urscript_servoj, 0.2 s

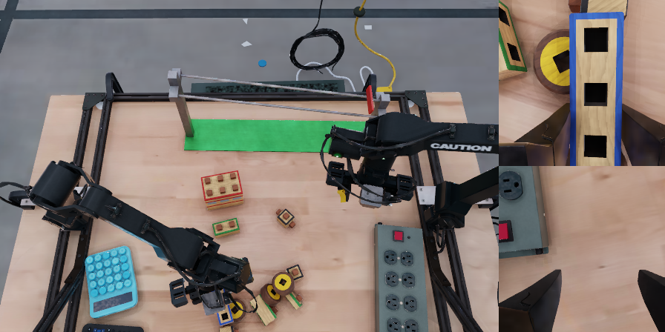R joints -15 79 60 -72 -15 -91, 11 -240 130, -25 5 -97, 22 98 0, 56. L joints -22 113 75 -35 11 49, -190 86 37, -28 -18 -94, -30 95 -9, 32. Camera -304 2 1023, 41 1 -91, 0 -100 -1
servoj([-0.2533, 1.3733, 1.0514, -1.2633, -0.2547, -1.5942]) # right
rq_move(77) # right
servoj([-0.3914, 1.9786, 1.3039, -0.6184, 0.1886, 0.8630]) # left
rq_move(153) # left

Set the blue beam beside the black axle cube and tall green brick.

rq_move(75) # right
servoj([-0.3909, 1.9690, 1.3269, -0.6526, 0.1888, 0.8635]) # left
rq_move(255) # left
